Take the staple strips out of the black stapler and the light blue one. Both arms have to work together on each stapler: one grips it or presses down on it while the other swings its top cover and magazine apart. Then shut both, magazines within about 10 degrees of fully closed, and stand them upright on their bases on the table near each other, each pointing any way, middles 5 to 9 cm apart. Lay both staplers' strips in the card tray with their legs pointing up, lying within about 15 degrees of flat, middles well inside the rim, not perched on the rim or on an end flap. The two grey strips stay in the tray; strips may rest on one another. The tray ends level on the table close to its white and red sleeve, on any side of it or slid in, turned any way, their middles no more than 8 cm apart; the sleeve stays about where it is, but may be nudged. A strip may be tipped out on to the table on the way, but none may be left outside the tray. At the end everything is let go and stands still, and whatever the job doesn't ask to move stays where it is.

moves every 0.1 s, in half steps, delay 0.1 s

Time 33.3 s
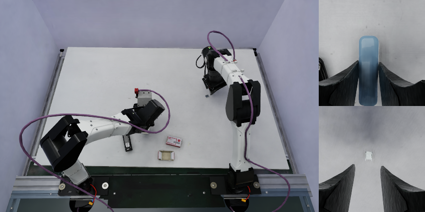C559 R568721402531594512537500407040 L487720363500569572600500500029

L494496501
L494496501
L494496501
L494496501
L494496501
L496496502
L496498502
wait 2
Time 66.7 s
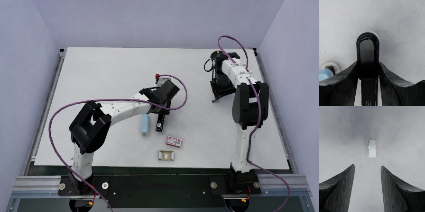C559 R574722394530595503511500401041 L506721374512582556598498483029

R513498501500502491500 L490490491
R512498501501502493500 L491494495
R511498500501504493500 L491496495
R511498500501504493500 L491500495
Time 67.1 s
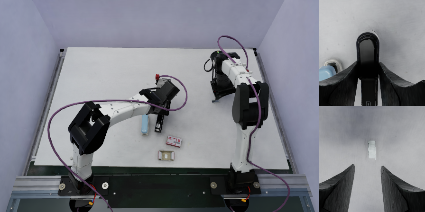C559 R575722394531595503511500401041 L506720373512582556598499482029

R511498500501504493500 L491500495
R511498500501502493500 L491500495
R511498500501502493500 L491500495
R509498500502502495500 L491500495
R507498501 L491500495
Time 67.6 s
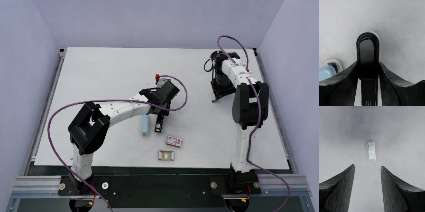C559 R575722394532595503511500401041 L505720373511582556598499482029

R507498501 L494498496
R505498502 L497498499
R505498502
R505496502
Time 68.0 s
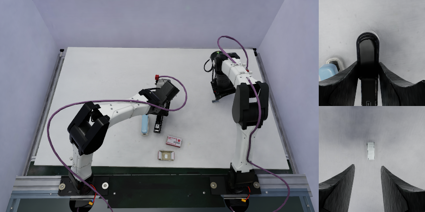C559 R575722394532595503511499401041 L505720372511582556598500482029

R506496504
R506496504
R508510503502500495500 L500512500
R510524502502498495500 L500528500
R513542501504494494500 L500540500
R514552503506490493500 L503544501
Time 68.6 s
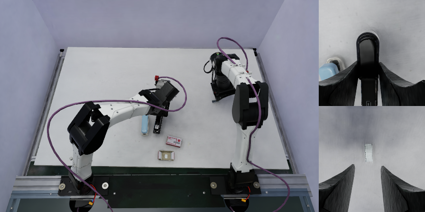C559 R576724393532595502511498401041 L504722371510583555598501482029

R514546507507490495500 L510530507
R512530517510490493500 L513520510
R511512521511492495500 L514514511
R511502519509496496500 L510514509
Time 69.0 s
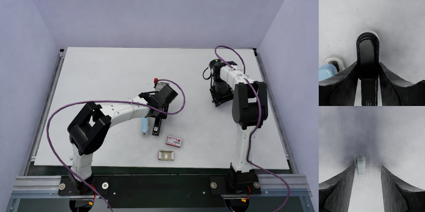C559 R576732391533594502515497401041 L503725371510583555598501482029

R506504513505496498500 L510516507502500499519
R503506507502496499500 L507516506502500499519
R504506505 L507516506502500499518
R505506502 L506518504
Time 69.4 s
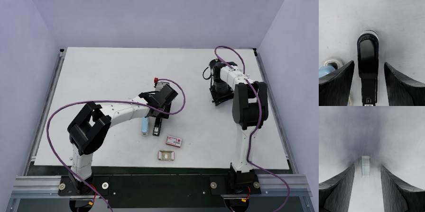C559 R576732392533594505517500401041 L504724372510582556598500482046

R505506502 L505520502
R505506502 L504520500
R505506502 L504500498
R505506502 L504480498
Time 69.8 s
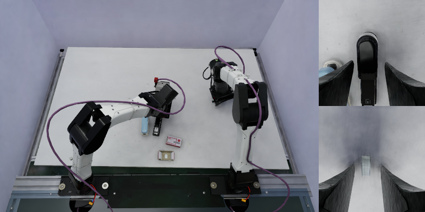C559 R576732392533594505517500401041 L504724372511581557598500482047

R505506502 L503438497
R505506502 L504398498
R505506502 L508384503
R505506502 L504396500
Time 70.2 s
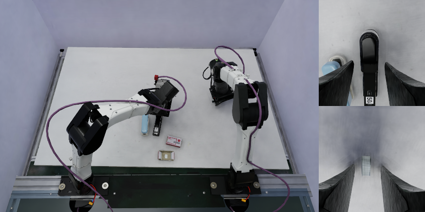C559 R576732392533594506518499402041 L504717372510582556598500482047

R504506500 L498446495
R504506500 L492490491492502508500
R503506501 L494512492492502508500
R503506501 L500512496493502505500
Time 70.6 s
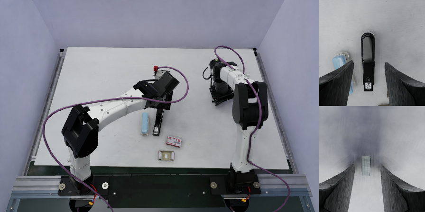C559 R576732393533594506518499402041 L504705372512581558598499482047

R503506501 L504508500
R504506500 L507508501
R504506500 L508508503
R503506501 L508506503
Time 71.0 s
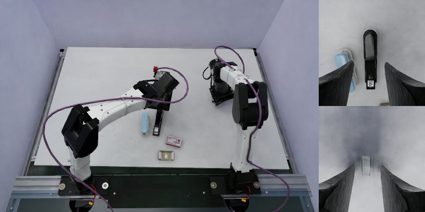C559 R576732393533594506518499402041 L503706372510581557598500482047

R503506501 L509506505
R503504501 L509506505
R503504501 L509506505
R503506501 L509506505
R503506501 L511506504
R503504501 L511506504
R503504501 L508510503
R503506501 L504516500
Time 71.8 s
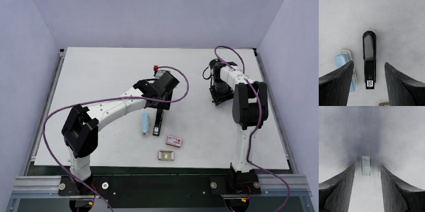C559 R576732393533594506518499402041 L504704372511581558598500482047

R504506500 L504516500
R504506500 L504518500
R503504501500502500467 L482516510
R503506501500500500467 L463516520495500502500
R503506501500502500477 L425514533493502503500
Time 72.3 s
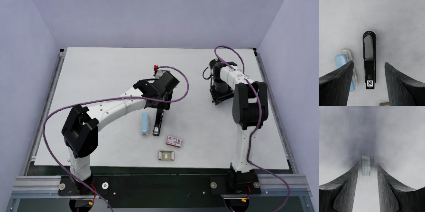C559 R576732392533594506519499402021 L503704372511581558598500481047

R503506501 L387514545492502501500
R501506502 L357510543491506500500
R501506502 L354498540496510495500
R501486502500500500504 L361494530499514494500
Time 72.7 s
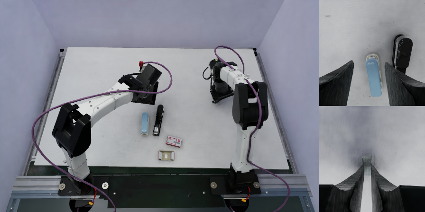C559 R576732392533594506519499402012 L487706378506584555599504484047

R501468502 L365498522501518493500
R468448492499480503500 L374506511501520493500
R436430484498460505500 L382512504504520494500
R405422472497436508500 L412512499504520494500
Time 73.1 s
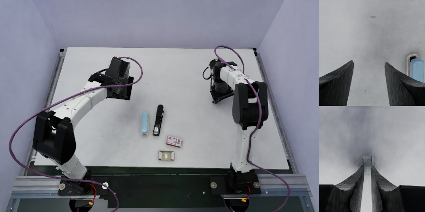C559 R576732392533594505521498402012 L458704383506584555599503484047

R379420463496422511500 L439510496506520493500
R376432452495414513500 L478508501505518491500
R384452439490414513500 L500510500503514492500
R397468429485414511500 L512510501501512493500
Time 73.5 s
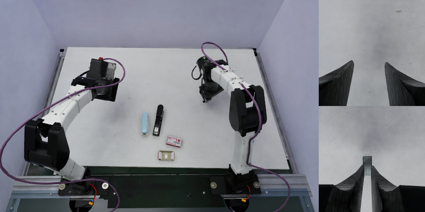C559 R560722387527595516555498416012 L446704382508583556598504480047

R401476428487414510500 L513512501500508491500
R403476427490412511500 L512512501500506491500
R404476424492410512500 L511514500500506491500
R407474427495410513500 L511514500499506492500
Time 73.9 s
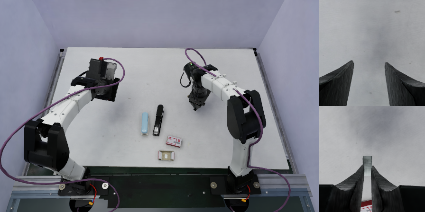C559 R546720376518597518584494446012 L446704382509582556598504478047

R409476431497410512500 L510514498499504492500
R414480428497410512500 L509512500499504492500
R418482427499410512500 L509512500499504494500
R423484424499410513500 L509512500499504494500
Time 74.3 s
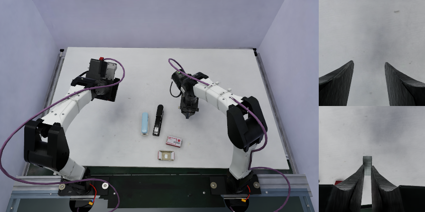C559 R534719365508598520599495487012 L447704382510582556597504478047

R426484425499410513500 L509512500499504494500
R429484426502410514500 L509512500499504492500
R430486426502410514500 L509512500499504492500
R436490423503410516500 L508512499499502494500
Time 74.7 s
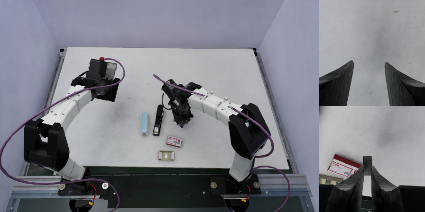C559 R525718353497598520595497530012 L447704383510582556597503477047

R436490423503410516500 L506512499499502494500
R440492423503410516500 L504512498
R440492423504410518500 L504510500
R442496418504410518500 L504510500
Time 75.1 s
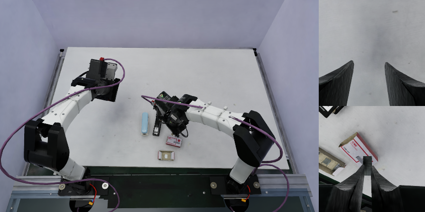C559 R519719341486598517574499567012 L447704382511582556597503477047

R443498414503408521500 L504508500
R442502412503408523500 L504510500
R444506411503408523500 L504510498
R450516426503422521500 L504510498
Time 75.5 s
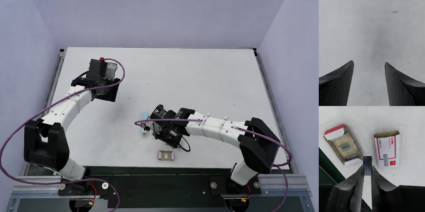C559 R514721328476597510539500592012 L447704383511582556597503477047

R457522440503436521500 L504510498
R465526465499458518500 L504508498
R470524481498474516500 L504508500
R472508495498486516500 L504506500
